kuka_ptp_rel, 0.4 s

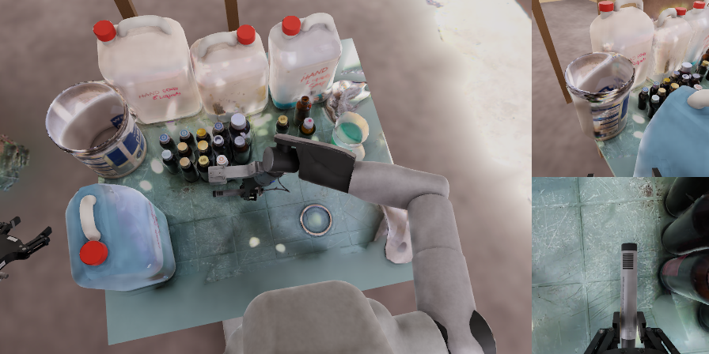R joints 66 21 -87 -79 35 51 36, 429 58 41, 5 37 -93, 99 -13 0, 19. L joints 42 60 -64 -91 -33 32 -73, 363 525 290, 71 -41 -57, -50 -87 0, 70. Camera 112 55 1087, 31 -6 -95, -20 -98 0

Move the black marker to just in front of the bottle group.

R: PTP_REL {A1 -1.26, A2 -1.86, A3 -0.26, A4 4.44, A5 -0.65, A6 -2.07, A7 -0.70}
R: GRIP(0.0)
